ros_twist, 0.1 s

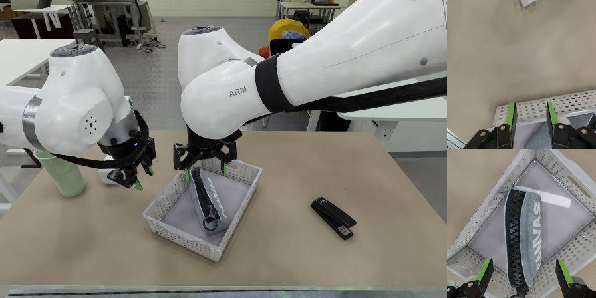R 387 52 127, 2 1 -100, 25 -97 -1, 83. L 392 213 110, 16 -8 -98, 87 -46 18, 40. Camera -67 19 571, 78 -2 -62, -2 -100 1

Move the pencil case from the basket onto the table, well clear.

right_twist: {linear: {x: -0.003, y: 0.016, z: -0.011}, angular: {x: -0.01, y: 0.01, z: -0.04}}
right_gripper: {position: 0.083}
left_twist: {linear: {x: 0.003, y: -0.005, z: 0.008}, angular: {x: 0.01, y: -0.03, z: -0.03}}
left_gripper: {position: 0.040}
